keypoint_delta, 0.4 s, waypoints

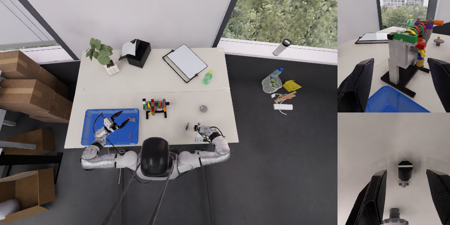R 223 1027 205, 3 97 25, -98 -2 19, 44. L -253 855 245, 74 5 67, 67 1 -75, 60. Camera 1053, 1 95 30, 100 -1 0

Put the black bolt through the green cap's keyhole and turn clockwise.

R502512503496501501505501499 L500500500503500497497500503
